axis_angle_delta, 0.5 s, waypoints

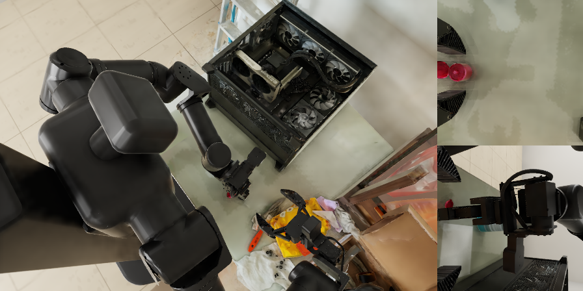R 274 -243 177, -10 93 -34, 99 10 -1, 105. L 235 -137 26, 0 0 -100, 24 -97 0, 51. Camera 55 -274 1170, 20 26 -94, 80 -60 0

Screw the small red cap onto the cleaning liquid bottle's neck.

right position: 0.0 0.0 0.0
left position: 0.0 -0.1 -1.0; rotation: -0.16 0.56 0.81 0.3; gripper: 5.0
